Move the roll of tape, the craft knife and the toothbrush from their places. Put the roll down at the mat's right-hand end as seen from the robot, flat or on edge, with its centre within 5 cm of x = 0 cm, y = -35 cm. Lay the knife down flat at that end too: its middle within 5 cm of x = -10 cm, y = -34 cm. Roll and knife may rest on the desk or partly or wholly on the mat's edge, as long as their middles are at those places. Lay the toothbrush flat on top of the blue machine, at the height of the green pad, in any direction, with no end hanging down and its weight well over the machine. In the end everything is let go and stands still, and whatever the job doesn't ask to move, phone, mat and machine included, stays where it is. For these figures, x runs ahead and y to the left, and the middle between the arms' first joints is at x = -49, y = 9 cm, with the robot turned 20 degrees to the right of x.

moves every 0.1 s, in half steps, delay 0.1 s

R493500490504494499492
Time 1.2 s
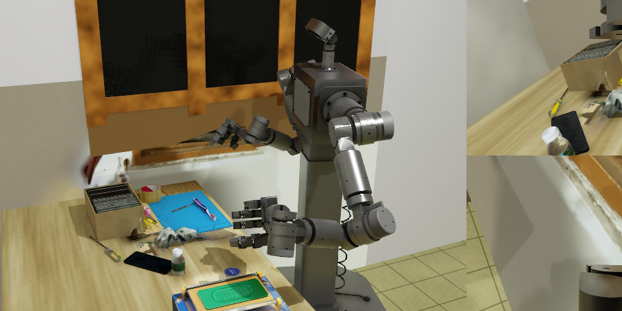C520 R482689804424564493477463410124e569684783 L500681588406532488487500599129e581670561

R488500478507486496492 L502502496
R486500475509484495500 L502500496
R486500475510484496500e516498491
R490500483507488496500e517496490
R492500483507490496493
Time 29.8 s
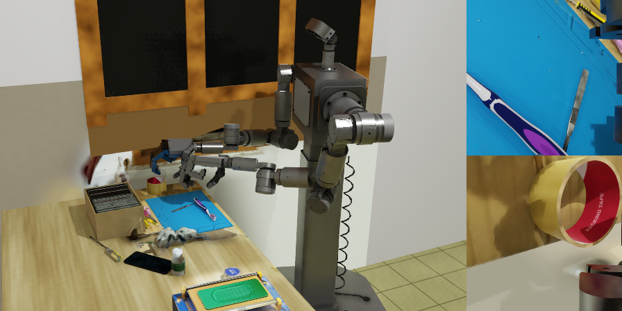C520 R431701748473596493592524470052e546683805 L466700710490599499402490486045e577671647

hold
hold
L500512500
L500524497501498501500
L499528496500496500500
L497528497
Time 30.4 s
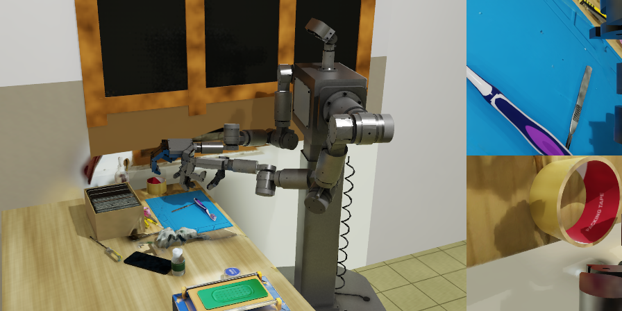C520 R431701748473596493592524470052e546683805 L466702710489599499402489485045e575671646

L499526499500496500500
L499526496
L499520499
L499520499499498501500
L499524499
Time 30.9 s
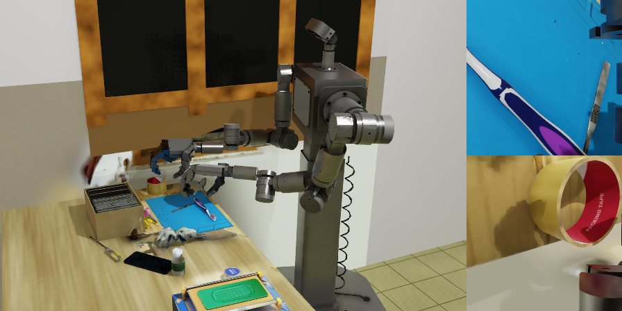C520 R431701748473596493592524470052e546683805 L466709710490599499402490483045e572670645

L499528499
L499526499500498500500
L499522499
L499520499
L499522499
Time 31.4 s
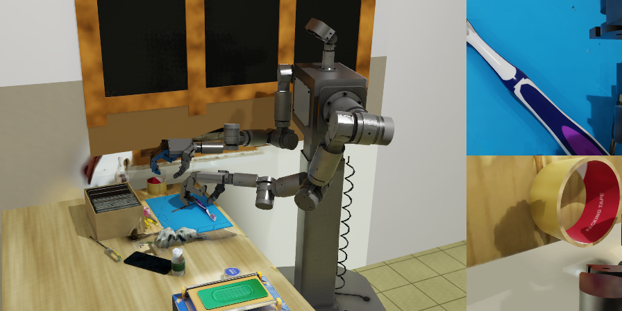C520 R431701748473596493592524470052e546683805 L466716709490599499402490482045e568669645

L500518500500500500495
L499512501500500503495
L499508501500500503496
L499504499
L499506499500500500489
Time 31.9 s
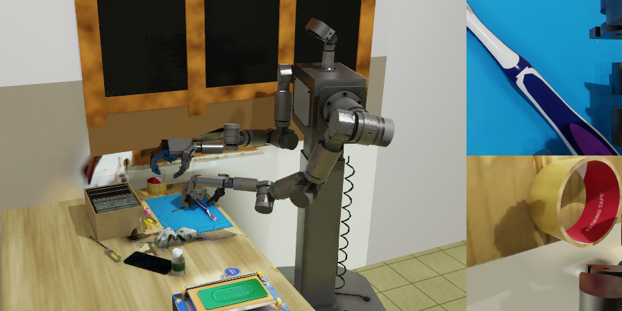C520 R431701748473596493592524470052e546683805 L466720710488599499402488482036e564667645

L500506500500500500491
L500504500500500500493
L500502500500500500490
L500500500500500500493
L500500500500500500495
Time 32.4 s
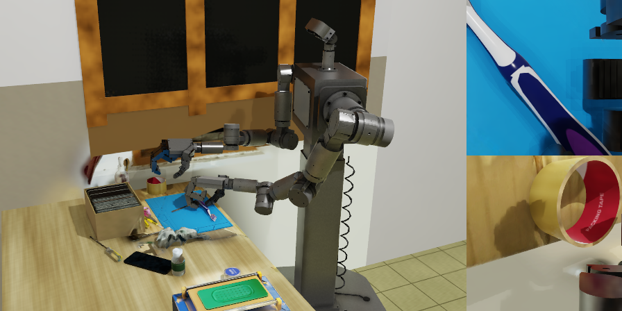C520 R431701748473596493592524470052e546683805 L466721710488599500402489482014e564667645

hold
hold
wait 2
L500492500
L500484500
L501480501
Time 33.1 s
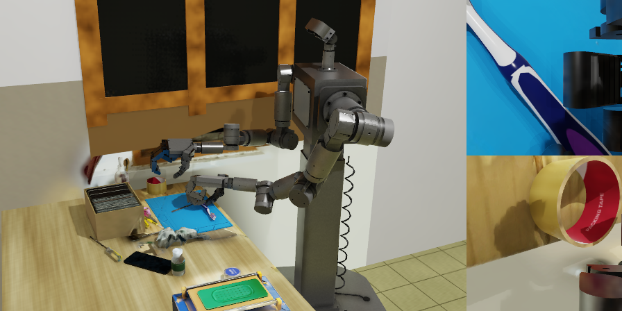C520 R431701748473596493592524470052e546683805 L465719709488599499402488482006e564667645

L501476501
L501474501
L501474499
L501474499
L501474501
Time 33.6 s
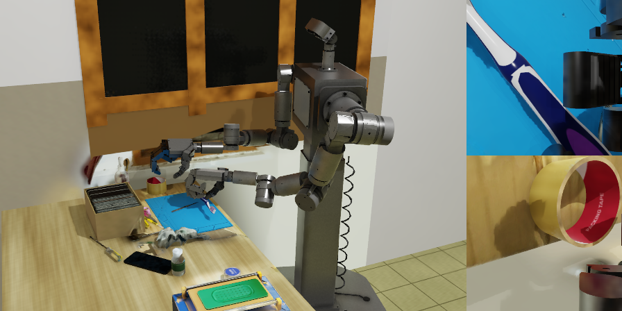C520 R431701748473596493592524470052e546683805 L465712709488599499402488481006e569669645

L501482501
L501494501
hold
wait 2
R503500497 L501494489500498500500
R505498493 L502490479
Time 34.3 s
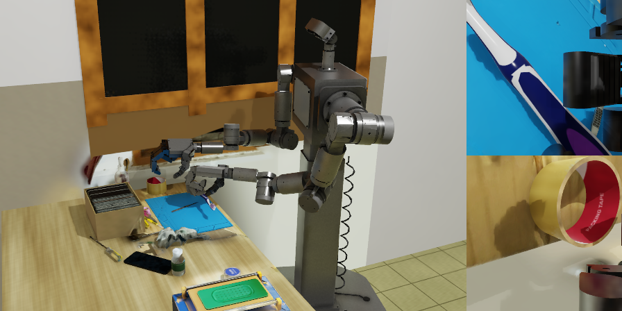C520 R431701748473596493592524470052e546683805 L466709709488599499402488481006e572670645

R506500492500498500500 L505488476501496499500
R505500493 L507490475
R505500493500498497500 L505490476499498499500
R503500492 L505490476499498499500
R503500492 L505488476500496500500
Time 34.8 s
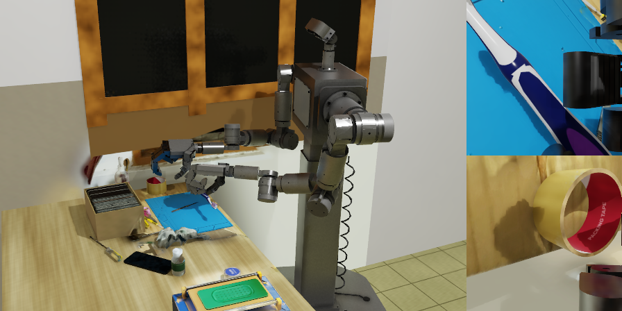C520 R432702746475596493593522471052e546683805 L467706703489599499403489479005e578673644

R505498493 L504490478
R505500493499498499500 L504490478501498499500
R505500493 L504490478501496499500
R505498490 L505490476
R505500490499498499500 L504488475
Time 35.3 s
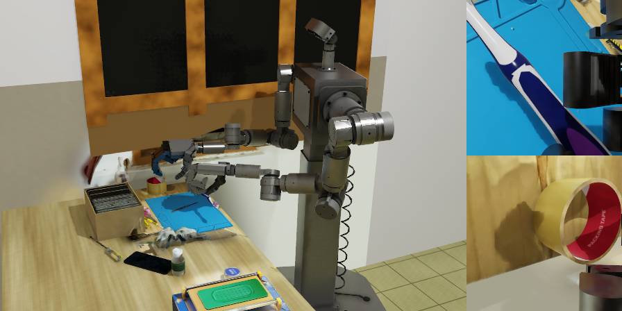C520 R433701745475597493593522472052e545683805 L467702696489599499404489476005e583674643

R505500493 L504488475500496500500
R505498493 L505488476
R503498492501498499500 L504488478
R503500492 L502490479500498500500
R505498493499498499505 L504490478
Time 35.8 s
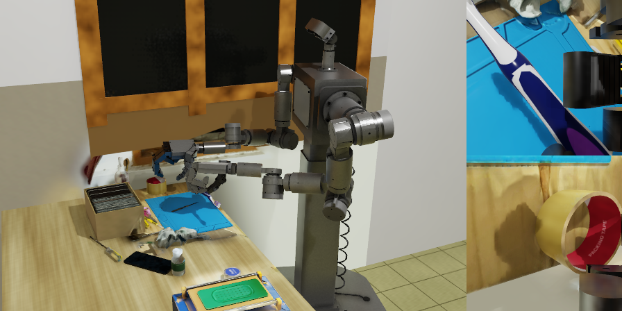C520 R434701742477597492594521473052e545683805 L468699690489599498404489474005e588675643

R505500493499498499505 L505488476500496500500
R505500493 L505488476
R505500493 L504488478500496500500
R505500490 L503488476
R505500490500498497500 L504488475501498499500
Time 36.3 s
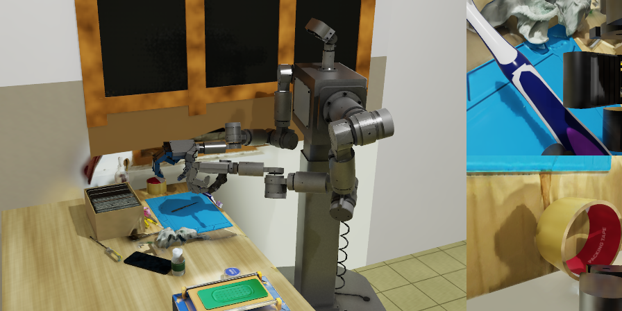C520 R435701741477597491595520474055e545683805 L469696683489599497405488471005e592675644

R505500493 L504488475501496499500
R505500493 L505490479
R505498493 L505490479499498499500
R505498493499498499500 L503490476499496499500
R503500492 L503488476
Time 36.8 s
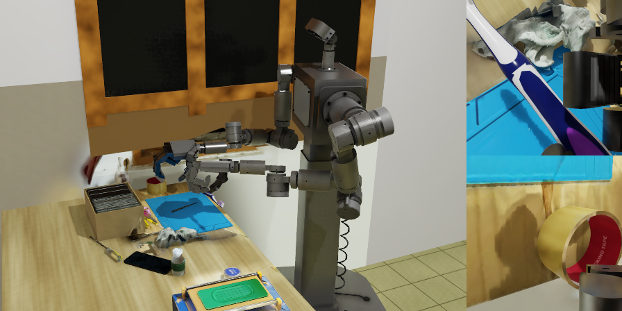C520 R437701739479597491595518475056e544683804 L470693677490599497406489468005e596673646

R503500492 L504490475500496500500
R505500493501498499500 L504490475
R506500492 L504488475500496500500
R505498490 L505488476
R505498493499498499500 L505490479
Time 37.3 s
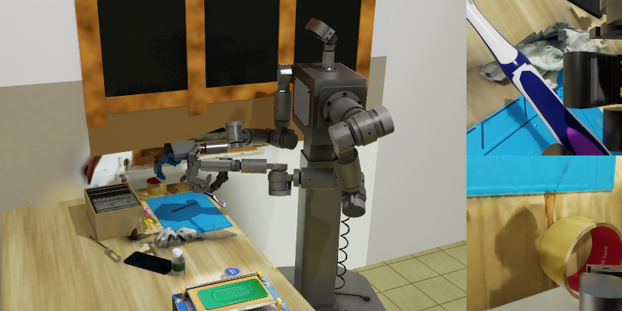C520 R438701737480598491596517477056e544682804 L471690670490599496407489465005e599672648

R505500493 L504494478500496500500
R503500492 L504494475500494500500
R503500492 L503492473500494500500
R505500493500498497500 L503492473500494500500
R505500493e493498507 L506494473
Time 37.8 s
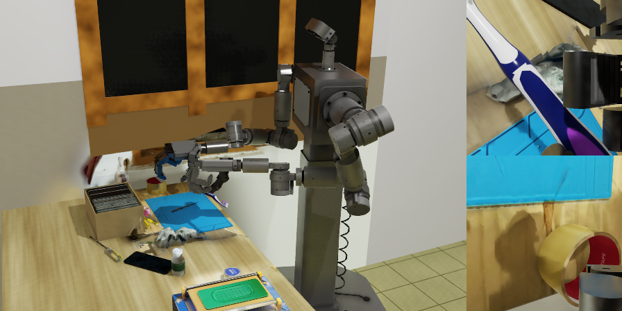C520 R439701734481598490596516478056e544682804 L472687663490599496409489461005e601671649

R505498493 L506494473500496500500
R505498493 L504494472500494500500
R505500493499498499500 L503494476
R503500492 L504496478501494499500
R503500492 L504498475501492499500
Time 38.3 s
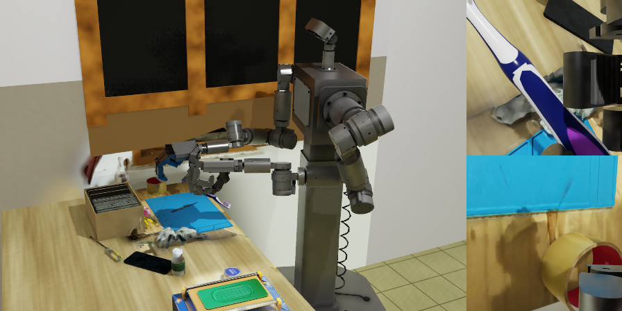C520 R440701733483598490597515479056e543682804 L473686657490599496410489457005e603670650

R505498493500498500500 L504498472500492500500
R506498492 L504498472500494500500
R505500490500498497500 L504496472500494500500
R503500492 L504498472500494500500
R505498493 L504498472500492500500
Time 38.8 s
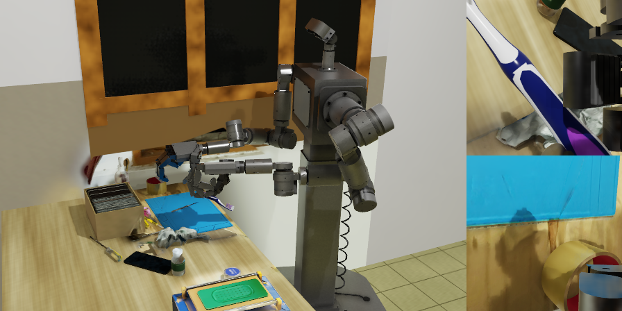C520 R441701731484598489597514480056e542682803 L474685649490599495413489452005e604669652

R505500493 L505498476500494500500
R505500493499498499505 L505498476500494500500
R505500493499498499505 L503500473500492500500
R503500492 L503500473500492500500
R503498492501498499500 L504500472500492500500
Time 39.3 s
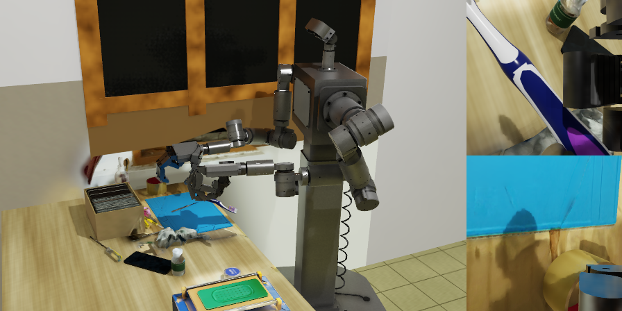C520 R443701729485598489597513481059e542682803 L475684642491599495416489446005e604668652

R505500493 L504500472500492500500
R505500493 L504500472500492500500
R505500493499498499500 L504500472500492500500
R503500492 L504500475500494500500
R505500493 L504500475500494500500
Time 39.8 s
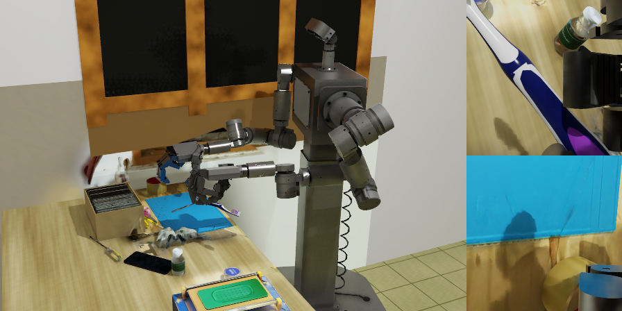C520 R444700727486598488598512483059e542682802 L476684635491599494420489440005e605668653

R505498493 L504500475500492500500
R505500490499498499500 L504500472500492500500
R505500490 L504500472500492500500
R505500493 L504500472499492499500
R505498493501498499500 L504500472500492500500
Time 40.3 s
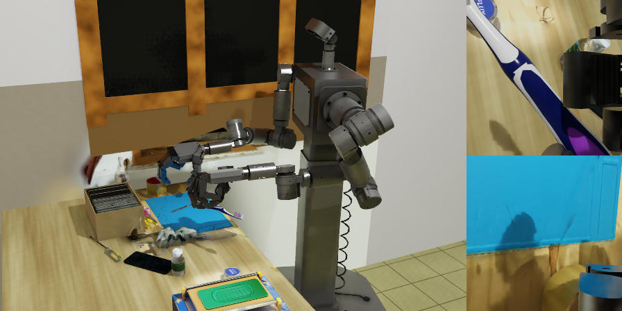C520 R445700725487598488598511484059e541682802 L478684628492599493425489435005e604668653

R506500492 L504500472500492500500
R505500493 L504500475500494500500
R503500494499498499500 L503500476500494500500
R503500492 L504500475500492500500
R505498490 L504500472500492500500
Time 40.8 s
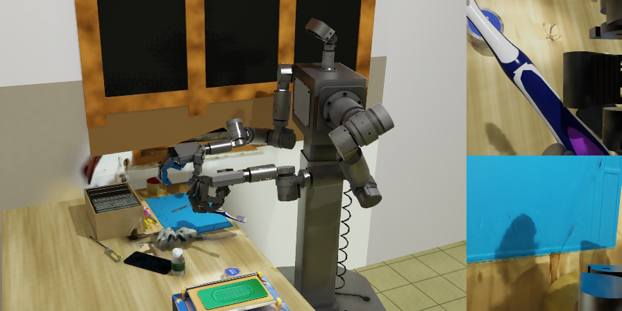C520 R446700723488599488598510485059e541681801 L479684621492599492429489430005e603667654

R505500493500498497500 L504500472500492500500
R505500493 L504500472500492500500
R505498490 L504500472500492500500
R505498490 L504498472500492500500
R505498493 L504498475500494500500
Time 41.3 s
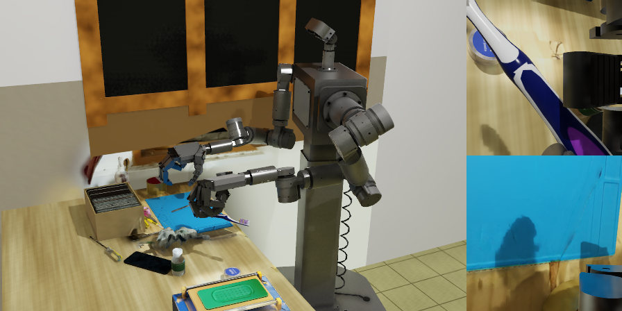C520 R447699721489599487599509486059e540681800 L480685613493599492434489425005e602667655

R503500494499498499505 L504500475500494500500e493506493
R505500493500498497505e490496504 L503500473500492500500e493508493
R505500493 L501500477504492502500
R505500493 L503500473501492501500
R505500493500498500500 L504500472500492500500
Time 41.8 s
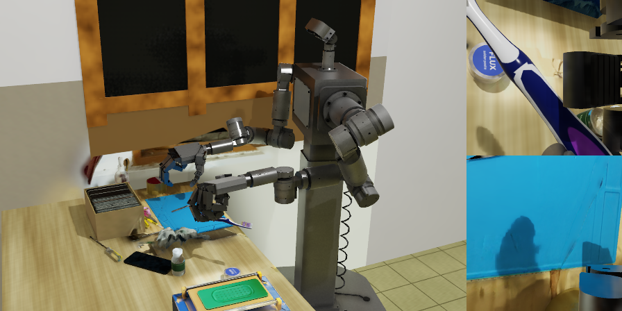C520 R448699719491599487599508487063e539681800 L481684606494599492440490421005e600668655

R505500490 L504498472500492500500
R503500492499498499500 L504500472500492500500
R505500493 L503500476
R505500493 L503500476500494500500
R505500493500498497500 L504500475500492500500
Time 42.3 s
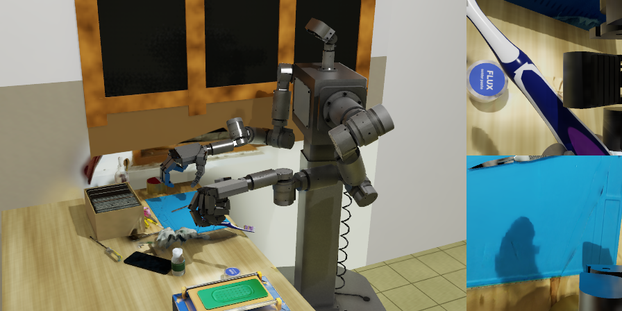C520 R449699717491599487599507489063e539680799 L482684599494599491445489417005e598668655

R505500493 L504498472500492500500
R503498492 L504498472500492500500
R503498492 L504500472500492500500
R505500493500498500500 L504500472500492500500
R505500493 L504500472500492500500
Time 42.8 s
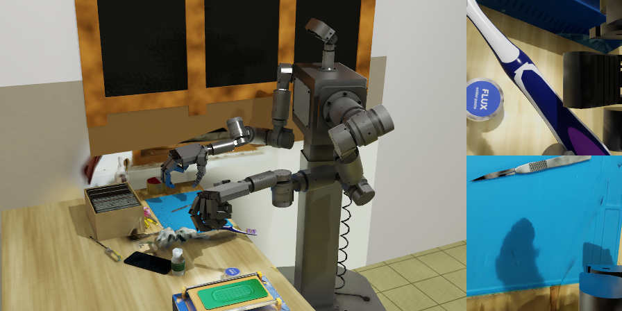C520 R450699715493599486599506490063e539680798 L483684592495599491451489413005e595667656

R505500493500498497500 L503500476500494500500
R505500493 L504500475500494500500
R503498492 L504498472500492500500
R503500492 L504498472500492500500
R506500492499498499500 L503500473500492500500e486508491
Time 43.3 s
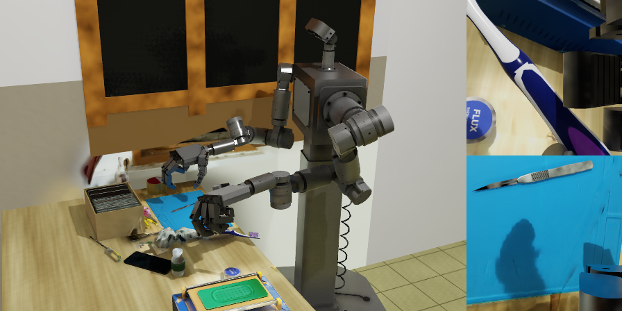C520 R452699713494599486600504491063e538680798 L484684585496599490457489410005e591667657

R505500493 L504500472500492500500e488510489
R505500493 L501498475503492503500
R503498492501498499500 L503498473501492501500
R503498492 L504500475500494500500
R505498493e507502493 L504500475500494500500
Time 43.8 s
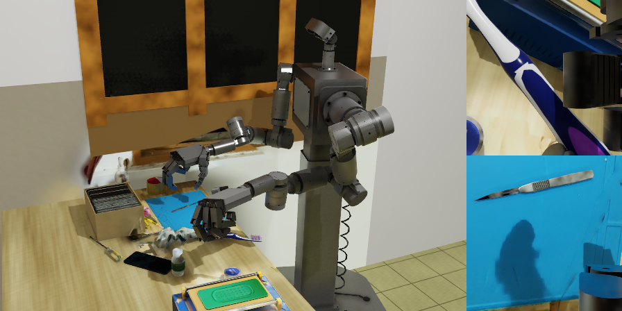C520 R453699711496599486600503493063e538680797 L485684577496599490464490407005e587668655

R506500492499498499500e509504492 L503500473500492500500
R505500490 L503500473500492500500
R503500492 L504500472500492500500
R505500493 L504498472500492500500
R506500492500498497500 L504498472500492500500
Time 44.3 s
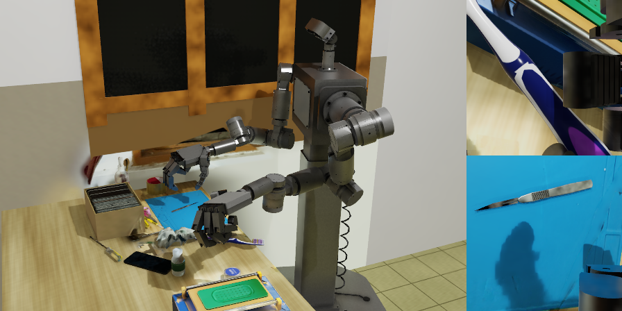C520 R454699709497599486600503494063e538680795 L486684570497599490470489405005e583668655

R506500492 L503500473500494500500e487510485
R505498493 L503500476500494500500e490512483
R503500494500498500505 L501500475501492501500
R503500492500498500505 L503498473500492500500
R503500492 L504498472500492500500
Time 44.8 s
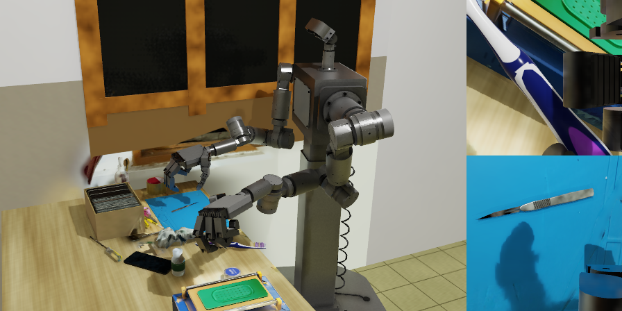C520 R455699707498599486600501495066e538679794 L487684563498599490476490403005e578670653

R505500493499498499500 L504500472500492500500
R505498493 L504500472500492500500
R506498492e508502490 L504500472499494501500
R505500490500498497500e508502488 L504500472499494501500e488510481
R505500490 L504500475500492500500
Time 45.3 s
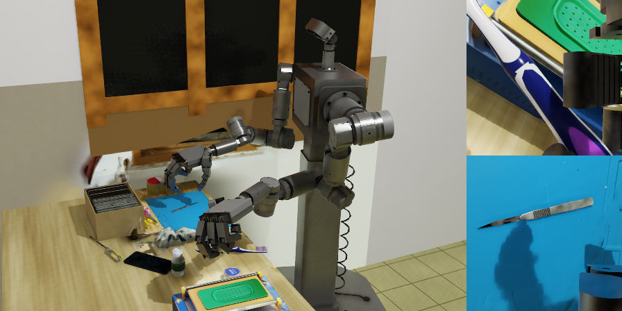C520 R456699705499599486600500496067e539679793 L488684556498599489483489402005e574670650

R502500496 L501498475501492501500
L503498473500492500500
L504500472500492500500
L504500472500492500500e488510478
L504498472500492500500e487510477
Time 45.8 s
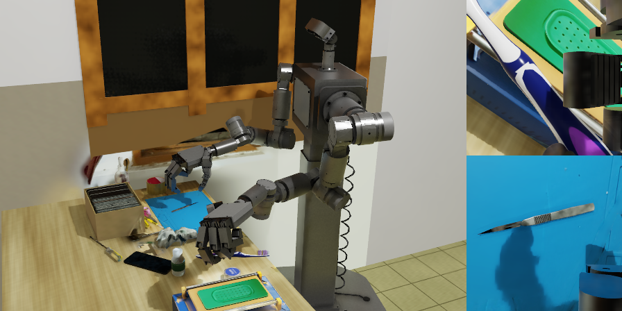C520 R457699704500599485600499497067e539679792 L490684549499599490490490401005e570671647

L503498473501494501500
L503498473500494500500
L503500473500492500500
L501500475500492500500
L503498473500494500500
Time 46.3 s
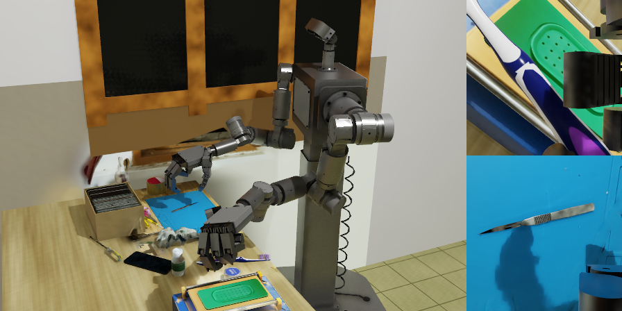C520 R457699704500599485600499497067e539679792 L490684542500599490497490401005e565672643

L504498472500492500500
L504500472500492500500
L504498472500492500500
L504498472500492500500
L504500472500492500500e490506477
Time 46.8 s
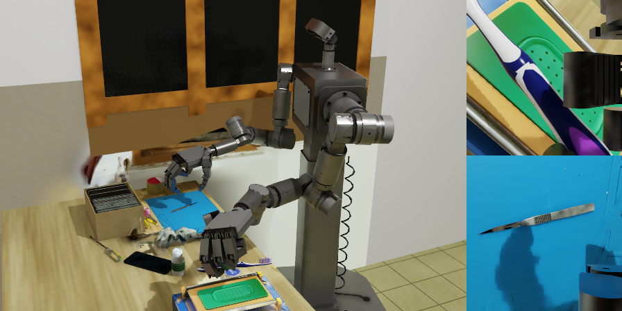C520 R457699704500599485600499497067e539679792 L491684535501599490504490401005e561672639

L504500475499494501500
Re509502495 L504498478499494501500
Re509504495 L502498479500494500500
L501498480500494500500
L502500482
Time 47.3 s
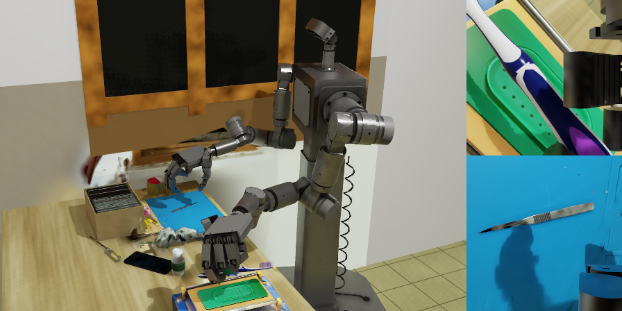C520 R457699704500599486600500497067e540680791 L492684529501599490509490401005e558674634

L504500483500496500500
L504500486
L501500489500496500500
L501500489
L502498490
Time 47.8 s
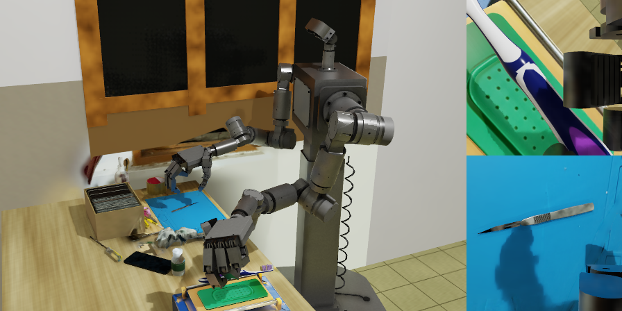C520 R457699704500599486600500497067e540680791 L493684525501599490513490401005e556674631

L500500492500498500500
L500500492
L503500492500496500500
L502500493
L500500494
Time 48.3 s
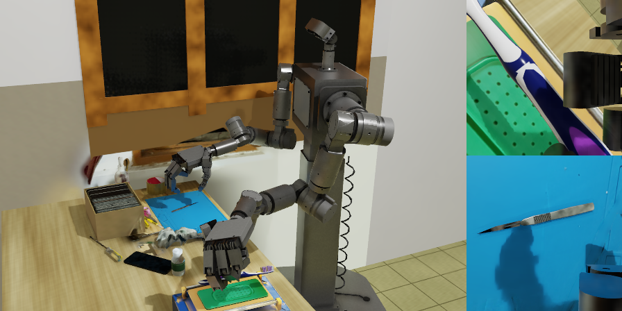C520 R457699704500599486600500497067e540680791 L493684523501599490515490402005e555674630

L500500494
L500498494500498500500
L500500494
L500500494
L502500496
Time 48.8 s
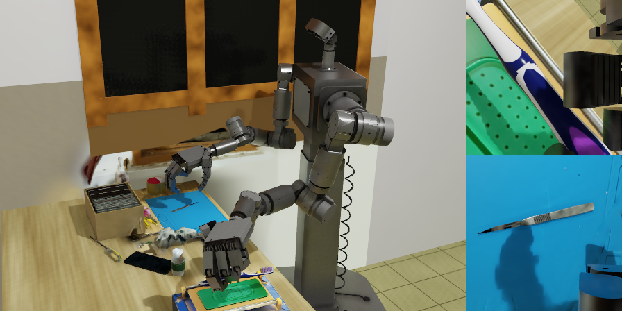C520 R457699704500599486600500497067e540680791 L493684521501599490516490402005e554673629

L502500496500498500500
L499500496
L500500494
L502500496
L502500496500498500500
